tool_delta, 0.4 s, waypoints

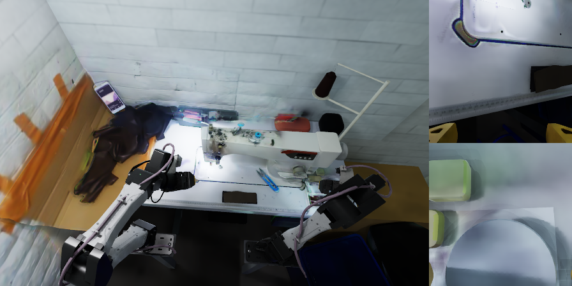R 565 938 408, 3 81 58, 100 2 -8, 93. L -94 819 362, 50 81 30, 86 -51 -4, 59. Camera 962, 2 83 56, 100 -3 0

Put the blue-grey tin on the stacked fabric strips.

R500500500500500500501 L502503497499502500502
